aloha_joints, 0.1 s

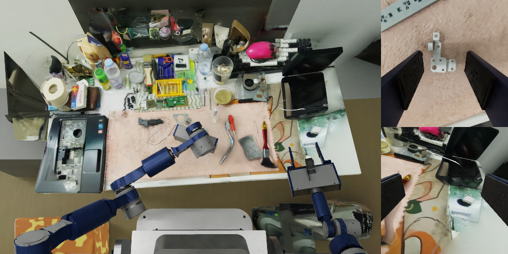R joints -138 69 120 -145 34 34 -14, 386 -395 137, 93 1 -37, 11 -96 26, 86. L joints -120 -121 144 -60 -4 95 -39, 434 -10 30, 12 -6 -99, -36 -93 1, 47. Camera 57 19 1264, 35 0 -94, 0 -100 0
[-2.100, -2.105, 2.520, -1.044, -0.077, 1.655, -0.689, 0.54, -2.411, 1.206, 2.087, -2.536, 0.585, 0.595, -0.239, 1.00]

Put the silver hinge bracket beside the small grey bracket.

[-2.092, -2.100, 2.527, -1.044, -0.071, 1.644, -0.689, 0.54, -2.411, 1.206, 2.087, -2.536, 0.585, 0.595, -0.239, 1.00]
